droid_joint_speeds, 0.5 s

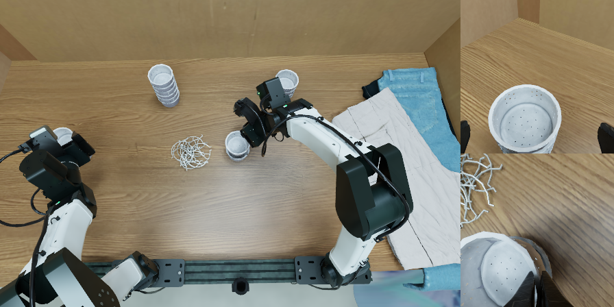R joints 22 115 79 -34 -23 -20, 392 -26 83, 16 47 -87, 73 -64 -22, 5. L joints 35 80 31 26 1 0, 333 478 169, 77 51 -38, 55 -83 0, 90. Camera 75 32 801, 33 -2 -94, -2 -100 1

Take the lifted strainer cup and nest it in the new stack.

[0.00, 0.00, 0.00, 0.00, 0.00, 0.00, 1.00, 0.01, 0.00, 0.00, 0.00, 0.01, -0.01, 0.00]
